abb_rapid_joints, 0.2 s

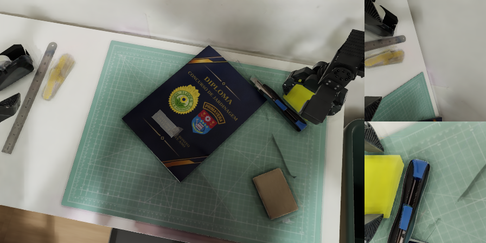R joints -67 -36 76 -54 31 -47 69, 515 -240 -1, -1 1 -100, 40 92 0, 96. L joints 21 25 44 -132 2 55 -64, 375 441 154, 75 -31 -58, -38 -92 0, 108. Camera 157 15 783, 30 6 -95, 18 -98 0
T_ROB_R: MoveAbsJ [-67.3,-36.0,75.5,-53.6,31.3,-47.2,68.9], vmax, fine, tool0;
T_ROB_R: g_MoveTo 95.7;
T_ROB_L: MoveAbsJ [20.7,24.6,43.9,-132.0,2.4,55.2,-64.0], vmax, fine, tool0;
T_ROB_L: g_MoveTo 108.0;

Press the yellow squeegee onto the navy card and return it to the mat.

T_ROB_R: g_MoveTo 85.4;
T_ROB_L: g_MoveTo 104.7;
